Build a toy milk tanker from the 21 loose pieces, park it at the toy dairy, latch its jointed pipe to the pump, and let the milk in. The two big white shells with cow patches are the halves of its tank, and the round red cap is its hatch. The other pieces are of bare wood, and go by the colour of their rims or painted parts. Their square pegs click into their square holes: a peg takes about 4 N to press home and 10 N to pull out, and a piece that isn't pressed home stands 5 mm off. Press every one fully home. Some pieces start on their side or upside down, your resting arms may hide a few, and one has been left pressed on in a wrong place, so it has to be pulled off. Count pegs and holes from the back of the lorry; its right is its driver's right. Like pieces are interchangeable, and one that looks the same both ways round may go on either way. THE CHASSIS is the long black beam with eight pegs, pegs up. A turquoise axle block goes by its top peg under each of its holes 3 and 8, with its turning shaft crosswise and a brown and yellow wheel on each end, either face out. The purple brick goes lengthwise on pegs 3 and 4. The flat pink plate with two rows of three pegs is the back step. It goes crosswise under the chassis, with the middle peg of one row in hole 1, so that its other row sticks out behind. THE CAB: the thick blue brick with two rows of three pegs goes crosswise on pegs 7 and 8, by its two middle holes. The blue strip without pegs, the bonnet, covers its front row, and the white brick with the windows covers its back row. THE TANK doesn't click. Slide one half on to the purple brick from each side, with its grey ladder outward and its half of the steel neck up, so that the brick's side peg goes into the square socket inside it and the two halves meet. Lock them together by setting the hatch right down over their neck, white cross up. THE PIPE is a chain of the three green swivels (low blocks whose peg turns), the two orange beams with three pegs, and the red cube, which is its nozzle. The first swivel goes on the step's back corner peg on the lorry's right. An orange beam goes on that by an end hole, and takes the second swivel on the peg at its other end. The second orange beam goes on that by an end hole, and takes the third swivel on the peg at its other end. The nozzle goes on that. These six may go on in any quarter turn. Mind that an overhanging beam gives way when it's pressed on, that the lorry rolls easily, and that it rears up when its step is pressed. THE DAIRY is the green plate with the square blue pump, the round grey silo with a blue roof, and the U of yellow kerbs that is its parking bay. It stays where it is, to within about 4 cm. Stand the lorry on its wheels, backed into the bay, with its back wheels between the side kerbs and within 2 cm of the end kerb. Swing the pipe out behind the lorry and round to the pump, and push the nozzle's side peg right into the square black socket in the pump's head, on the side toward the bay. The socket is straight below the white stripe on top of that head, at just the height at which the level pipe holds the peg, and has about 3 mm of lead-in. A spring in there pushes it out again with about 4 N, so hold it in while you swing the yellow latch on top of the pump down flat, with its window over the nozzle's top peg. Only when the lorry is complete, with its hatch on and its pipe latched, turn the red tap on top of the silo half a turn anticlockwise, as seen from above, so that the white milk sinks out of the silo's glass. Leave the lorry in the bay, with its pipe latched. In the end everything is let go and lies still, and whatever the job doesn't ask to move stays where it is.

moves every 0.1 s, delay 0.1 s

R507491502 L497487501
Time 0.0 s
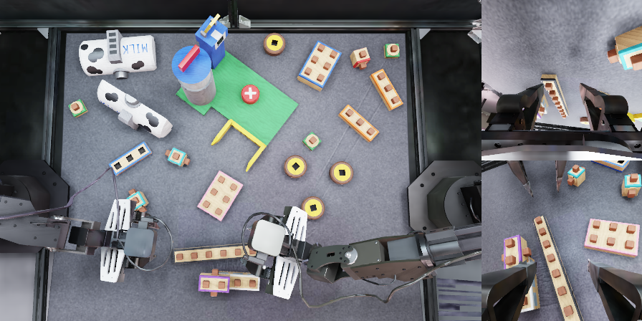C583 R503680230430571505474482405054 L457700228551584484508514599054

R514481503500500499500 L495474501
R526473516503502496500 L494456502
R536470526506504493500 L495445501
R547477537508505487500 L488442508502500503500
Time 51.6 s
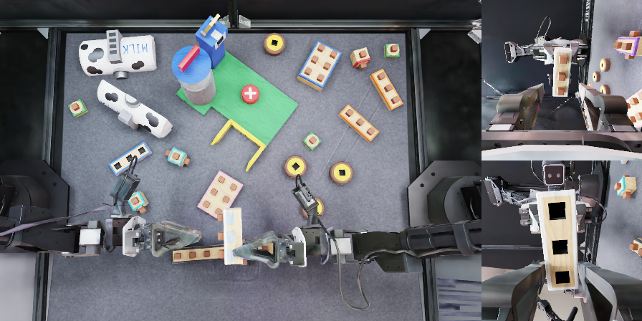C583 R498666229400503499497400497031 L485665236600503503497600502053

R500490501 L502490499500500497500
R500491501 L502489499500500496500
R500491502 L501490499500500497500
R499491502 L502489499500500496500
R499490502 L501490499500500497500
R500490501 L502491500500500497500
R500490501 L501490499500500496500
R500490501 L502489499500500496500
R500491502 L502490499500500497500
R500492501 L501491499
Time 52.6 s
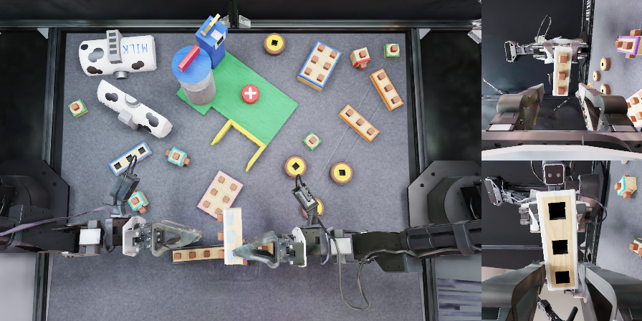C583 R498666229400503499497400497031 L485665236600503503497600502053

R500490502 L501490499500500497500
R500490502 L502490498500501497500
R499490502 L501490498500501497500
R500491502 L501490499500500496500
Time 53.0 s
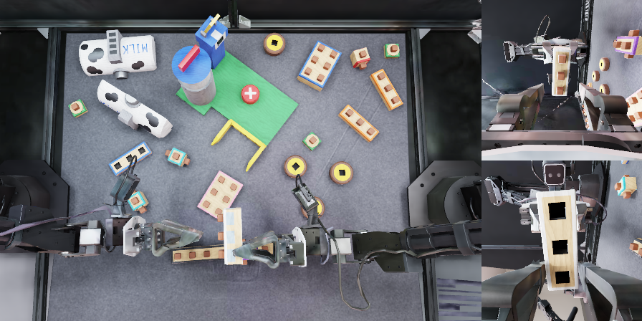C583 R498666229400503499497400497031 L485665236600503503497600502053

R500491502 L501489498500500496500
R500491501 L502489499500500496500
R500491502 L502490498500501497500
R500490501 L501490499500501497500
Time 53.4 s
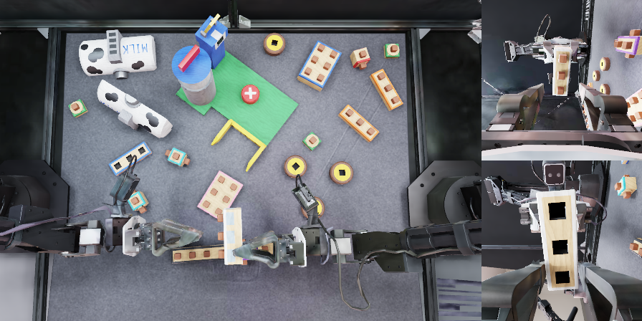C583 R498666229400503499497400497031 L485665236600503503497600502053

R500491502 L510491498503500497500
R500491501 L518491496505500496500
R500491501 L516492497504500496500
R500490502 L516490499503500496500
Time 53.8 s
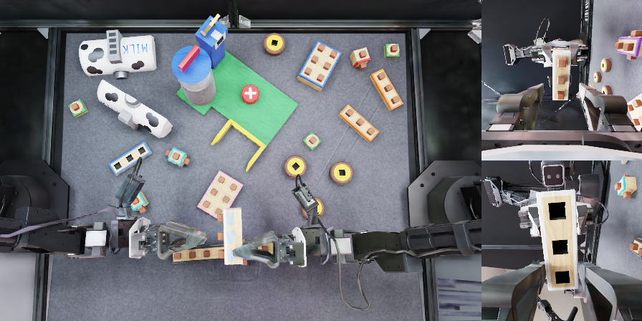C583 R498666229400503499497400497031 L488665235600503503497600505053

R500491502 L516490500502500497500
R500491503 L517490499502500497500
R500491502 L512491500501500497500
R500492501 L511490499501500497500
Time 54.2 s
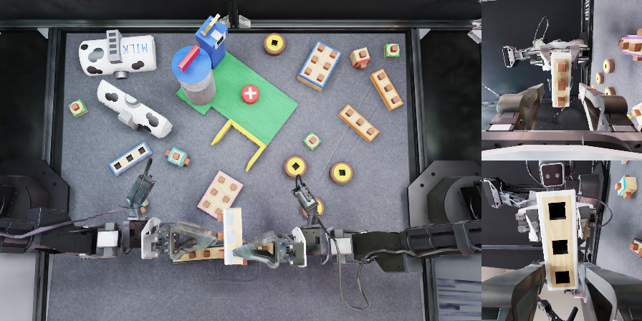C583 R498666229400503499497400497031 L493665235600502503497600507053

R500491501 L510490500501500497500
R500491501 L510491501500500497500
R500491501 L511490500500500497500
R500492501 L512489500500500496500
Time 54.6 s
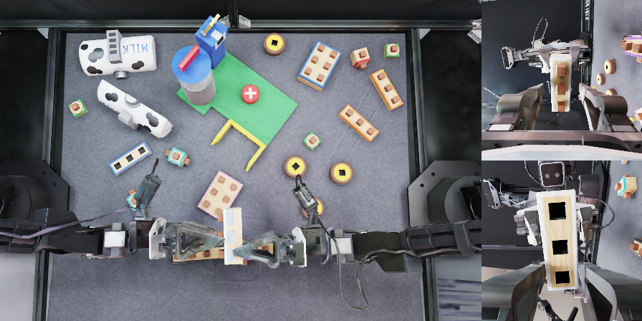C583 R498666229400502499498400497031 L496665235600503503497600507053

R500490500 L509489500500500496500
R500491502 L505489500500500496500
R500491502 L503489500499500496500
R499490502 L503487500499500496500
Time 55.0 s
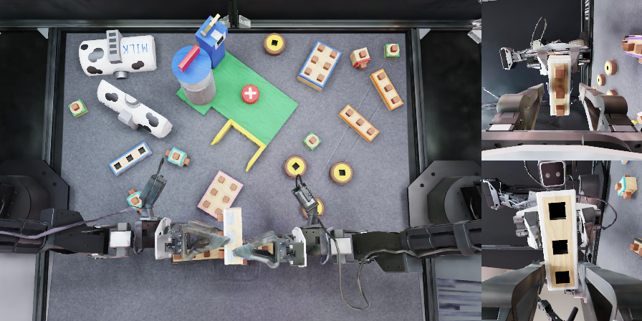C583 R498666229400502499498400497031 L497666235600503503497600508053

R500491501 L503489500500500497500
R500492502 L503488500500500497500
R500492501 L502489500500500497500
R500492501 L502487501500500496500
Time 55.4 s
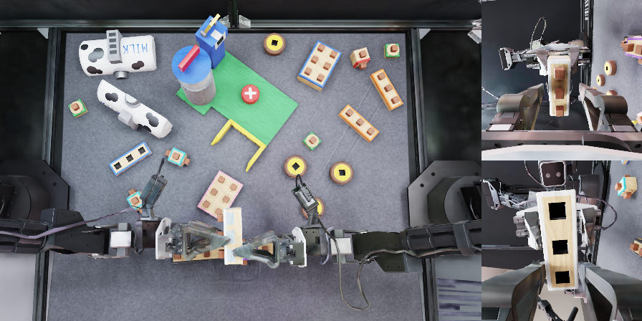C583 R498666229400502499498400497031 L497666235600503503497600508053

R500491500 L502488501500500496500
R499491502 L502488500500500496500
R500491502 L502487500500499496500
R500491501 L501489500500500496500
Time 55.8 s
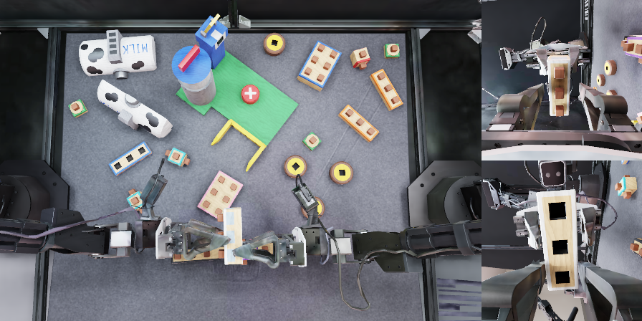C583 R498666229400502499498400497031 L497666235600503503497600508053

R500491502 L501488500500500496500
R500492501 L502488499500500496500
R500493501 L502488498500500496500
R500492503 L502488500500500496500
